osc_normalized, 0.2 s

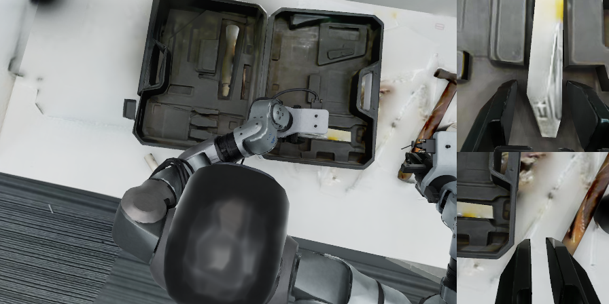R 245 -300 149, 54 13 -83, 22 -98 -1, 11. L 267 -105 16, 11 -57 -81, -99 -17 -1, 42. Camera 95 22 797, 10 3 -99, 27 -96 -1

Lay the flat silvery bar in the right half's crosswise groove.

[0.000, 0.000, 0.000, 0.000, 0.000, 0.000, 0.75, 0.003, -0.001, 0.011, -0.012, 0.004, 0.005, -0.04]
